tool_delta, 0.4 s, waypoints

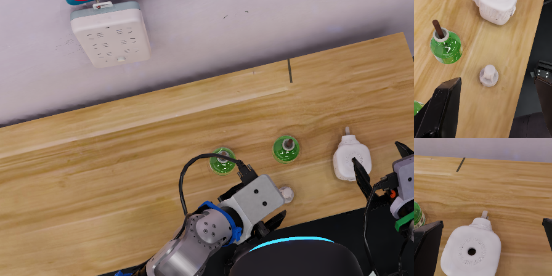R 277 954 207, -32 41 85, 93 0 35, 71. L 98 926 132, 64 65 42, 56 -1 -83, 51. Camera 1067, 0 97 24, 100 0 0

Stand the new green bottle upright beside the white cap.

done
